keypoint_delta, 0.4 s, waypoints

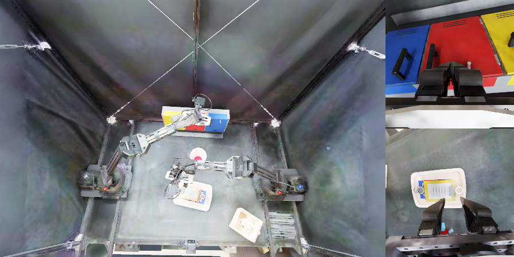R -51 1058 148, 10 92 -37, -96 19 22, 40. L 36 903 496, 10 89 44, -97 -1 23, 0. Camera 1139, 1 90 44, 100 -1 0

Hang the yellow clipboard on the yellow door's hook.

R500500500496501501504499499 L498497501501500501501499501
